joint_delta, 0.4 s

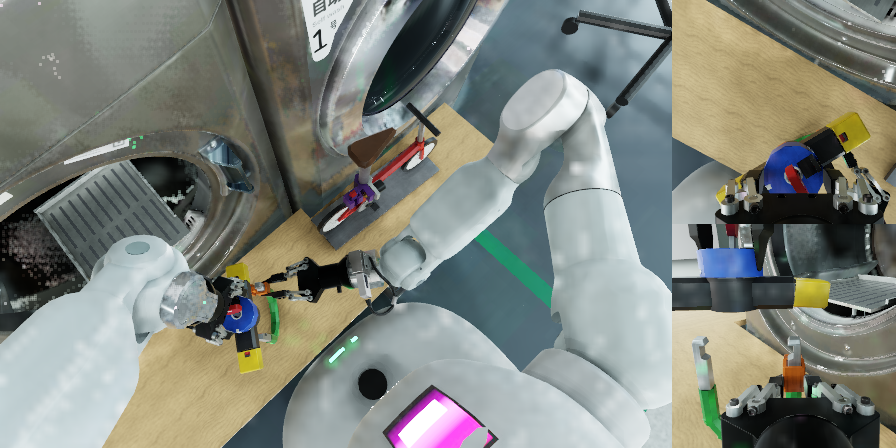R joints 14 44 -104 115 61 26 26, 396 41 343, 52 79 -32, 83 -55 0, 24. L joints -82 -74 122 -113 136 12 -47, 365 102 469, -7 -6 -100, 53 -85 2, 62. Camera 203 13 1180, 23 -20 -95, -66 -75 0

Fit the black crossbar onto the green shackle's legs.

R500500500500500500500483 L534507461511535498487484
